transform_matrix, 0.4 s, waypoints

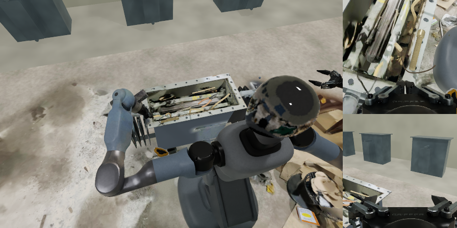R 301 -569 915, 83 48 -29, 50 -86 2, 103. L 373 353 723, 10 -40 -91, -96 -27 1, 5. Camera -167 377 1638, 50 -13 -86, -25 -97 0
right matrix: 0.239 0.502 0.831 0.301 0.161 -0.865 0.475 -0.569 0.958 0.020 -0.288 0.915; gripper: 0.103
left matrix: 0.252 -0.962 0.103 0.373 -0.877 -0.272 -0.396 0.353 0.409 0.009 -0.912 0.723; gripper: 0.005

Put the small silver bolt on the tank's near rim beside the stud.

left matrix: 0.033 -0.999 0.011 0.360 -0.908 -0.035 -0.417 0.184 0.417 0.004 -0.909 0.718; gripper: 0.000
